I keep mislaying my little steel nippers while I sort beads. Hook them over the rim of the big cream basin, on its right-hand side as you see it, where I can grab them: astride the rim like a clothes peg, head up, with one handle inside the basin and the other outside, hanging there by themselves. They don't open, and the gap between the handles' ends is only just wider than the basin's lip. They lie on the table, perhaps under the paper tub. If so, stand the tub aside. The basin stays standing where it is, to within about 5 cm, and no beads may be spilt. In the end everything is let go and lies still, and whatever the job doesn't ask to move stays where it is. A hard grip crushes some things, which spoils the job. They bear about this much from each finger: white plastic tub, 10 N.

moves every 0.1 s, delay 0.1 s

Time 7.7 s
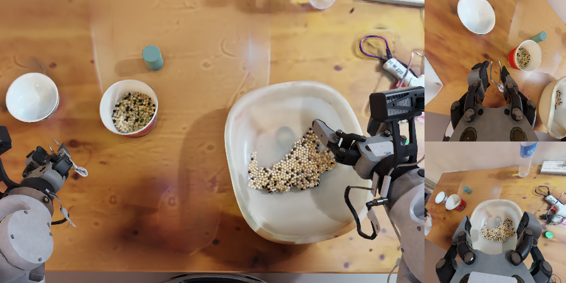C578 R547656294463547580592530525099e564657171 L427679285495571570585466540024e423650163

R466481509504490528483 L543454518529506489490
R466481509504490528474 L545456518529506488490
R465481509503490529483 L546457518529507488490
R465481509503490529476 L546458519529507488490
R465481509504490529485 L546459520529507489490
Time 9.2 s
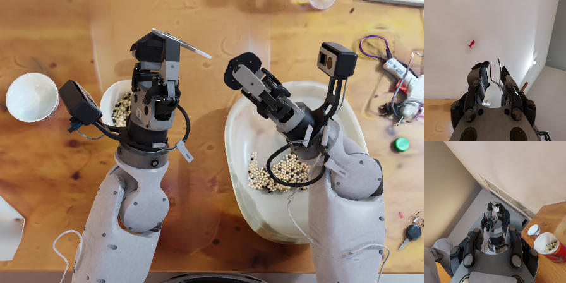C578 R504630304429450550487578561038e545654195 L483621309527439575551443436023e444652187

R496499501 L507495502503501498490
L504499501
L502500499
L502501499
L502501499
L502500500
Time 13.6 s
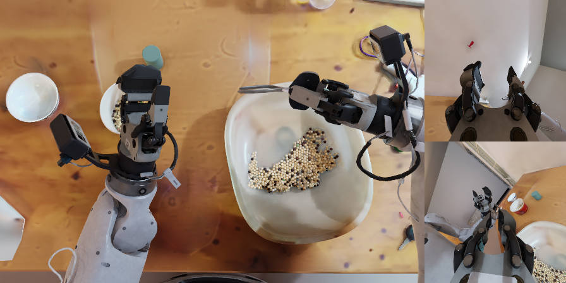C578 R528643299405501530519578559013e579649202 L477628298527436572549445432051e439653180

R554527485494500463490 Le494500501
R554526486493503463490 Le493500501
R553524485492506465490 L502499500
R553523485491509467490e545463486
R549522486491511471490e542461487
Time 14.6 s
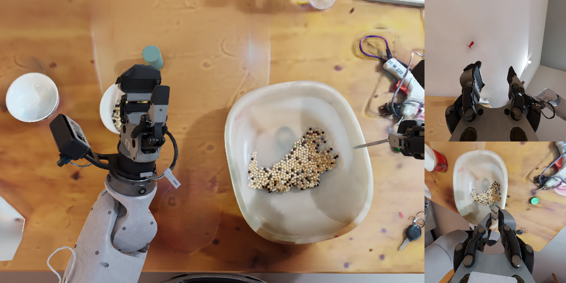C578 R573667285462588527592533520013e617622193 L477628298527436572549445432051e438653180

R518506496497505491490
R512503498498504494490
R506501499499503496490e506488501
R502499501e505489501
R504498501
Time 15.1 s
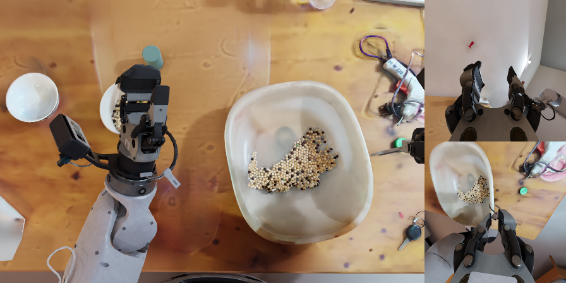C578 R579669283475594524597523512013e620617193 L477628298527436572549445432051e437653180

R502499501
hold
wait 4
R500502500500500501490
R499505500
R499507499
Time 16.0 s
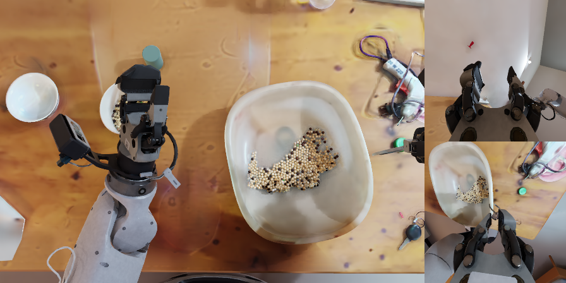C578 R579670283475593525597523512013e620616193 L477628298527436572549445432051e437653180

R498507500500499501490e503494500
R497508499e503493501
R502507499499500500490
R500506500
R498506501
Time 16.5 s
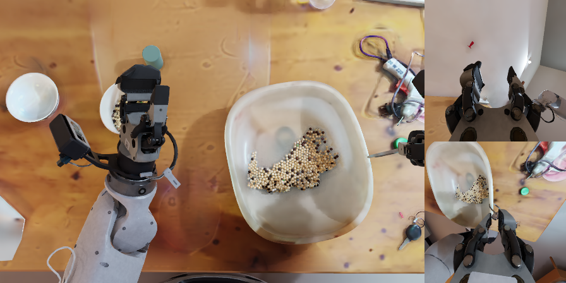C578 R579673282474593524596524512013e621614193 L477628298527436572549445432051e437653180

R496506500
R496506500e501496501
R496507499500500499490e501496502
R497506499501500497490
R496504500501500496490
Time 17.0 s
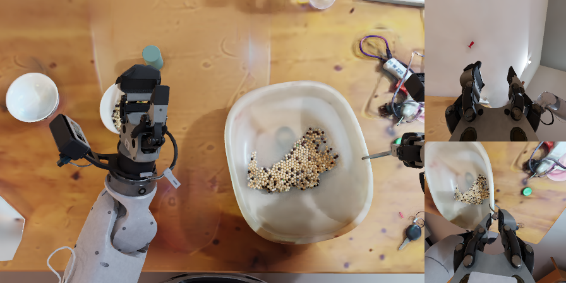C578 R577676282474593525596524512013e621614193 L477628298527436572549445432051e437653180

R494504499501499495490
R495503499500499496490
R494503499500500496490
R494503500501500495490
R494502500501499497490e500497505
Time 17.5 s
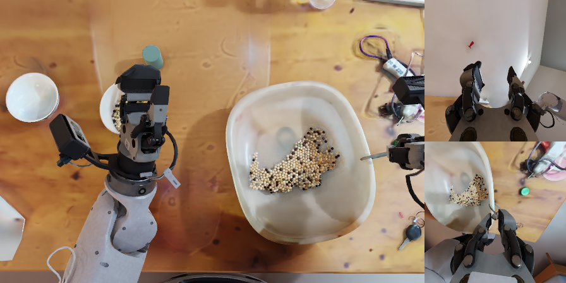C578 R576678282483595526598515512013e620615195 L477628298527436572549445432051e437653180

R494502500501499497490e500496505
R496503500501500495490
R495502500501500496490
R494503499500499498490
R495505500500499498490
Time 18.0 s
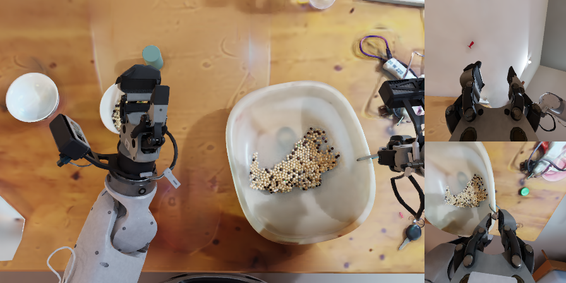C578 R573679282489596527599508512013e620615197 L477628298527436572549445432051e437653180

R494506500500500497490
R495504500
R494503500501499499490e500496504
R496505500e500496504
R497505499500500498490
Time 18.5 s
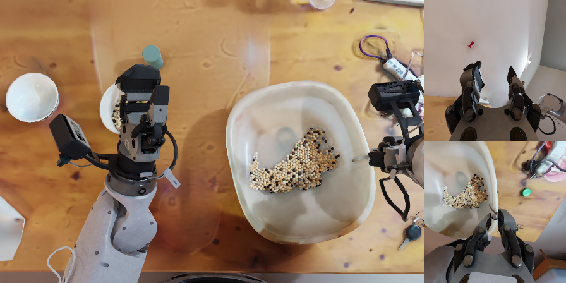C578 R571682282492596527599505512013e619616199 L477628298527436572549445432051e437653180

R498503500
R496504500
R496506500
R496507500500500499490
R497505500
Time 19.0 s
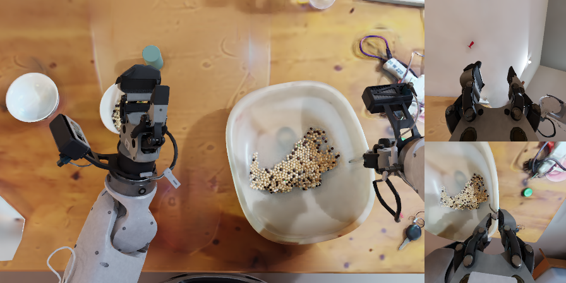C578 R570684281494596527599503512013e618616199 L477628298527436572549445432051e437653180

R498502500
hold
hold
hold
R499501500500499500521
R500501500500499500521
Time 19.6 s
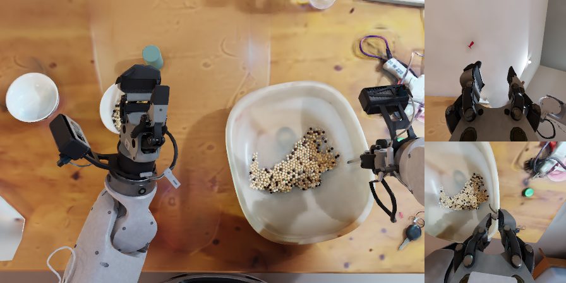C578 R570685281494596527599503512014e618617200 L477628298527436572549445432051e437653180

R500500500500500500517
hold
hold
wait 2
R501489499
R503479497
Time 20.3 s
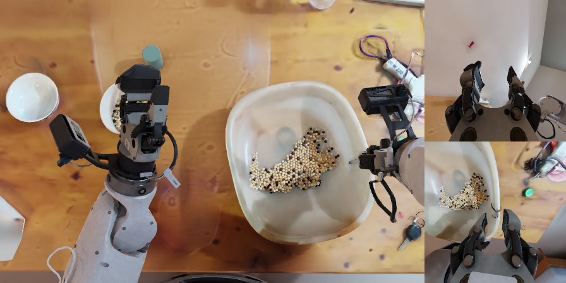C578 R569685281494596527599503512033e618616200 L477628298527436572549445432051e437653180

R505469498
R506466497
R506461497
R506459496
R505465498
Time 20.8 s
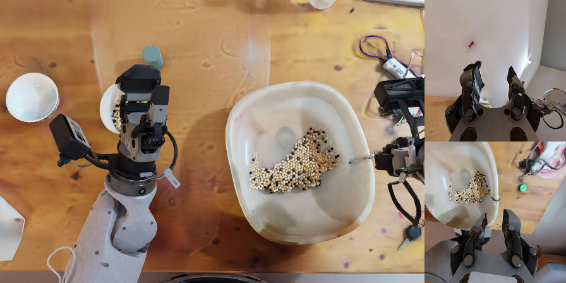C578 R571669279494596526599503513033e621611199 L477628298527436572549445432051e437653180

R504474499e507481499
R502486499e505486500
R503494501
hold
hold
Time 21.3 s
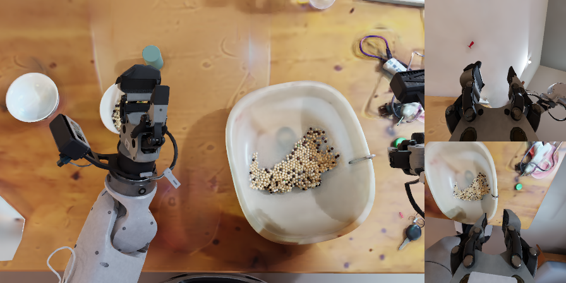C578 R572661278494596527599503513033e623605198 L477628298527436572549445432052e437653180

hold
hold
hold
hold
hold
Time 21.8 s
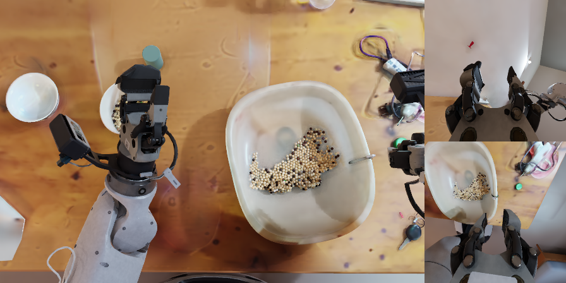C578 R572661278494596527599503512033e623605198 L477628298527436572549445432052e437653180

hold
hold
hold
hold
hold
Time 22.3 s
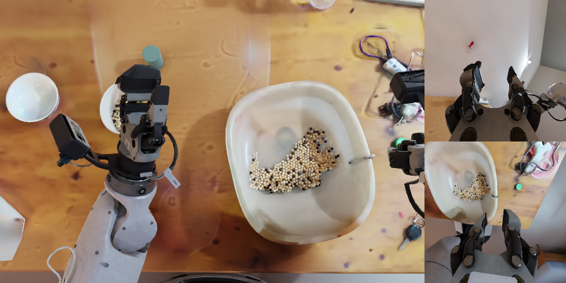C578 R572661278494596527599503512033e623605198 L477628298527436572549445432052e437653180

done
